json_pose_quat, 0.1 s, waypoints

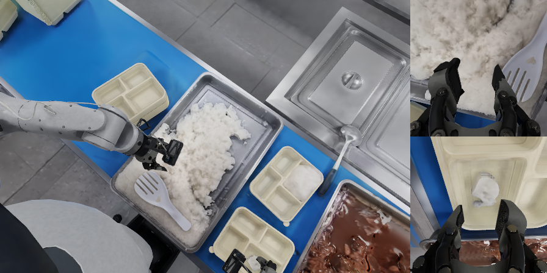R 220 -354 61, 5 4 -100, 100 6 5, 49. L 294 91 143, 17 -50 -85, -95 -32 -1, 43. Camera 263 -96 902, 22 18 -96, 63 -77 0
{"right": {"position": [0.220, -0.354, 0.061], "rotation": [0.003, 0.686, 0.727, 0.030], "gripper": 0.049}, "left": {"position": [0.294, 0.091, 0.143], "rotation": [0.160, 0.779, -0.563, 0.227], "gripper": 0.043}}

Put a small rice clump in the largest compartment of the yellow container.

{"right": {"position": [0.226, -0.354, 0.117], "rotation": [0.006, 0.691, 0.722, 0.036], "gripper": 0.050}, "left": {"rotation": [0.160, 0.778, -0.564, 0.227], "gripper": 0.044}}
